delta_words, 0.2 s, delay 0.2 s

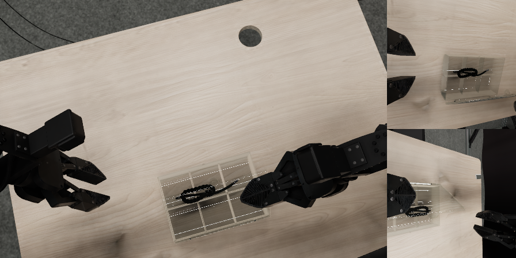R 91 804 114, -71 67 -20, -26 1 96, 0. L -162 843 127, 54 84 -8, 26 -26 -93, 35. Camera 956, 0 96 27, 100 0 0

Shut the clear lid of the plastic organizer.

R left 11 down 36 away 41 tipaway 0 L up 1 tipaway 0 open 1
